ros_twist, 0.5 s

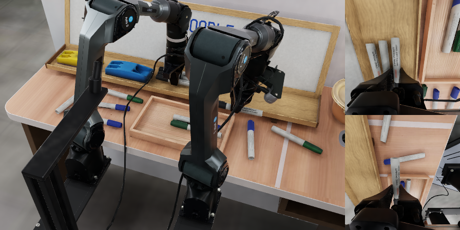R 248 -164 96, -1 17 -99, -100 -4 0, 16. L 355 49 50, -1 1 -100, -100 -3 1, 17. Camera -516 -281 765, 68 27 -68, 36 -93 0

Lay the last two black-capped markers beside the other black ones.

right_twist: {linear: {x: 0.026, y: 0.068, z: -0.002}, angular: {x: 0.01, y: 0.01, z: 0.00}}
right_gripper: {position: 0.000}
left_twist: {linear: {x: 0.000, y: 0.002, z: 0.024}, angular: {x: 0.00, y: 0.01, z: 0.00}}
left_gripper: {position: 0.022}
